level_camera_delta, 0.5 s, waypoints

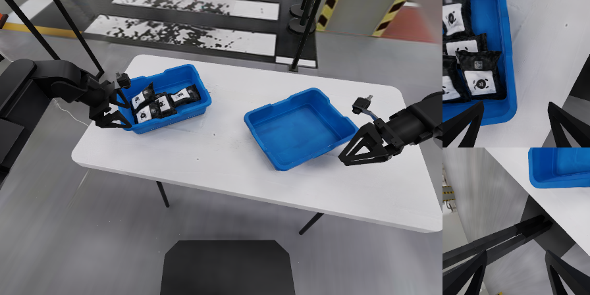R 282 398 197, -72 65 -25, 61 76 21, 67. L -284 461 375, 42 90 11, 27 -1 -96, 76. Base. Camera 600, 0 87 50, 100 0 0

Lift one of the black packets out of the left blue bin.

R500500500500500500501 L500500500500500500502 B525494508
